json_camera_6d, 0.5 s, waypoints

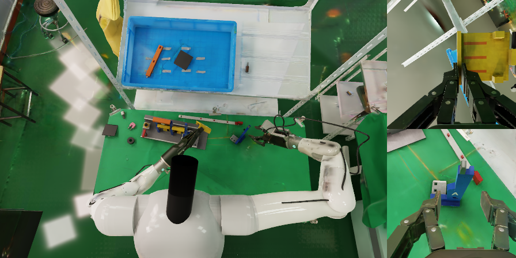R 320 16 1233, -50 -18 85, 60 -78 19, 53. L 37 2 1158, 74 -67 5, -29 -25 92, 5. Camera 1347, 1 -30 -95
{"right": {"position": [0.320, 0.016, 1.233], "rotation": [-0.625, -0.606, -0.493, 0.601, -0.776, 0.193], "gripper": 0.053}, "left": {"position": [0.037, 0.002, 1.158], "rotation": [0.610, 0.695, 0.380, -0.289, -0.251, 0.924], "gripper": 0.005}}

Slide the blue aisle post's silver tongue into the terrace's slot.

{"right": {"position": [0.314, 0.028, 1.282], "rotation": [-0.588, -0.664, -0.462, 0.644, -0.730, 0.229], "gripper": 0.054}, "left": {"position": [0.025, -0.006, 1.215], "rotation": [0.832, 0.552, -0.066, -0.065, 0.213, 0.975], "gripper": 0.000}}
